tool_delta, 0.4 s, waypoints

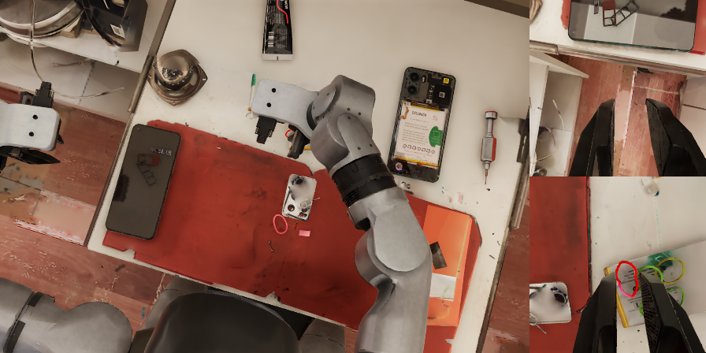R 43 897 236, -29 95 7, 30 3 95, 15. L -271 836 196, 47 88 -8, -14 -2 -99, 21. Camera 932, 0 98 19, 100 0 0

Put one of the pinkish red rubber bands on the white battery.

R487507506498497502499 L500500500500500500499
